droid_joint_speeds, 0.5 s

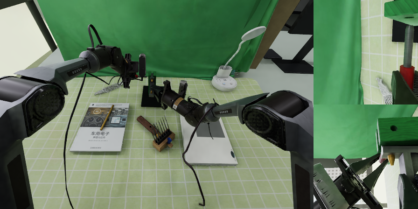R joints 29 130 -70 -20 -55 102, 480 41 106, 70 71 -4, -5 -1 -100, 9. L joints -16 122 -103 0 37 79, 548 137 120, 59 -22 -78, -80 0 -61, 14. Camera 13 38 515, 67 -2 -74, 1 -100 4

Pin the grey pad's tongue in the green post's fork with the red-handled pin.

[0.00, 0.04, -0.01, 0.03, -0.04, -0.03, 1.00, 0.00, 0.00, 0.00, 0.00, 0.01, 0.00, 1.00]
